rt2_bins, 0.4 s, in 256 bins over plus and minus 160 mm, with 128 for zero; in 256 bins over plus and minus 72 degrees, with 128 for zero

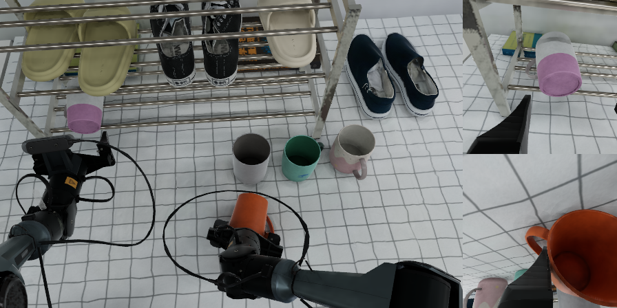R 241 3 43, 53 -7 -85, 26 96 8, 79. L 418 343 134, 92 6 -39, 9 -99 6, 99. Camera 8 31 837, 47 0 -88, -2 -100 -1

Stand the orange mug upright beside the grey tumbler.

0 136 155 157 167 131 81 157 128 127 127 128 129 127 0
